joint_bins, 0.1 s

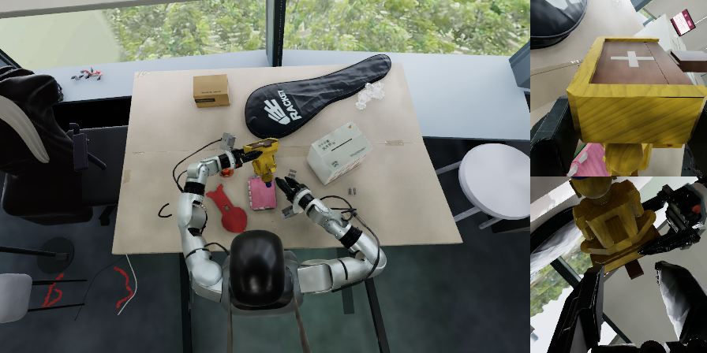R joints -19 -68 17 -37 -68 -10 20, 302 -85 151, 76 56 -32, -25 72 64, 39. L joints -77 34 -37 52 -82 52 -32, 412 -1 138, 38 -89 -27, -50 -44 75, 62. Camera 3 -15 1039, 33 -2 -94, -6 -100 0

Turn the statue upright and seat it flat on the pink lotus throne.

122 127 132 125 118 124 134 124 128 128 128 128 128 128 128 66
